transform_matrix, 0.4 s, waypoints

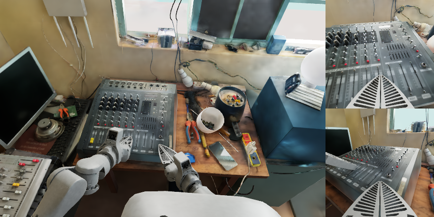R 457 43 117, 80 51 -30, 54 -84 0, 0. L 489 185 122, 77 -17 -61, -21 -98 1, 0. Camera 1 36 888, 66 1 -75, 5 -100 3
right matrix: 0.253 0.537 0.805 0.457 0.161 -0.843 0.513 0.043 0.954 0.000 -0.300 0.117; gripper: 0.000
left matrix: 0.602 -0.208 0.771 0.489 -0.121 -0.978 -0.169 0.185 0.789 0.009 -0.614 0.122; gripper: 0.000

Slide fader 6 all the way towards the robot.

right matrix: 0.261 0.539 0.801 0.456 0.166 -0.842 0.513 0.043 0.951 -0.001 -0.309 0.113
left matrix: 0.599 -0.205 0.774 0.469 -0.125 -0.979 -0.162 0.188 0.791 0.000 -0.612 0.117
